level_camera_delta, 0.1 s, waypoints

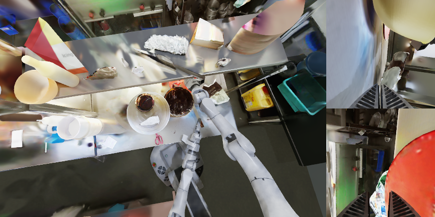R 155 870 437, -25 54 80, 16 84 -52, 33. L 278 877 28, 32 18 93, -7 -97 22, 3. Camera 920, -1 99 14, 100 1 0

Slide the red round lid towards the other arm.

R496501501500498500503 L501500499499500500497
